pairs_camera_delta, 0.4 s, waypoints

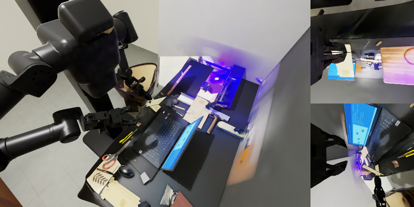R -95 63 746, 80 -8 60, -39 -82 42, 49. L -38 -36 1151, 75 66 -7, 28 -42 -86, 3. Camera 930, 1 -62 -78

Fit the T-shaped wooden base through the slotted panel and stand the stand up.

R: position x=+0 y=+0 z=+0 rotation rx=+0.1 ry=-0.1 rz=+0.0 grip=+1 | L: position x=-1 y=+3 z=+1 rotation rx=-0.3 ry=-0.2 rz=+0.1 grip=-3
